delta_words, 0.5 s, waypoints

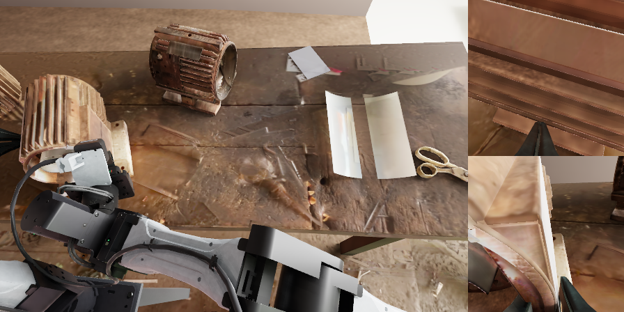R -287 455 236, -30 26 92, 95 14 27, 18. L -444 421 263, 60 66 46, 60 0 -80, 0. Camera 554, -5 89 46, 100 5 0

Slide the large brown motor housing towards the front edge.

R right 38 up 25 away 3 tipaway 3 cw 5 tipright 4 close 18 L right 40 up 5 tipaway 1 cw 2 tipright 6
